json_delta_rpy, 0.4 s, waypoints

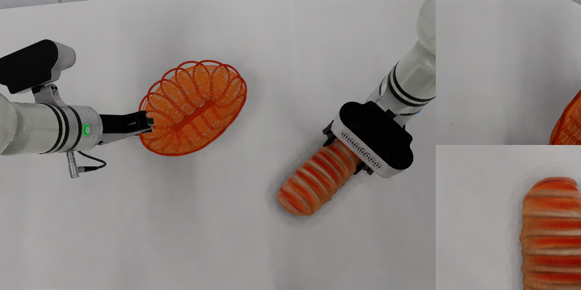R 387 -201 25, -1 17 -99, 78 62 10, 51. L 455 99 41, 34 -45 -83, -1 -88 47, 6. Camera 101 25 779, 39 -5 -92, -11 -99 0

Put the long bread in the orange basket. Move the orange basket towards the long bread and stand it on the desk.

{"right": {"position": {"x": 1.6, "y": 0.7, "z": 21.7}, "rotation": {"roll": 0.0, "pitch": 0.0, "yaw": 0.1}, "grip": 0.18}, "left": {"position": {"x": -6.1, "y": -4.1, "z": 13.1}, "rotation": {"roll": 0.0, "pitch": 0.0, "yaw": -0.5}, "grip": 0.00}}
